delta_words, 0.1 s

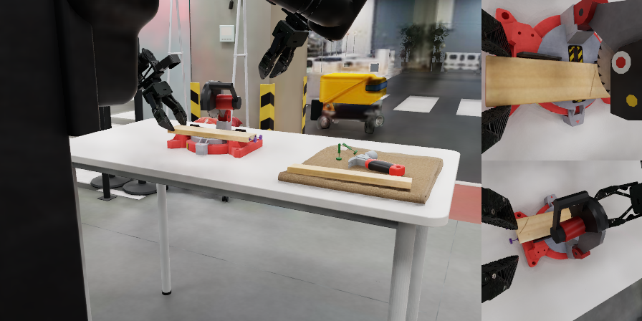R 77 120 1287, -40 84 36, 68 1 73, 36. L -199 299 1411, 51 82 -26, -46 0 -89, 61. Camera 349, 0 27 96, 100 0 0

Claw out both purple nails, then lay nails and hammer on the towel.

R right 22 up 4 near 16 cw 1 open 6 L right 0 tipaway 0 close 41
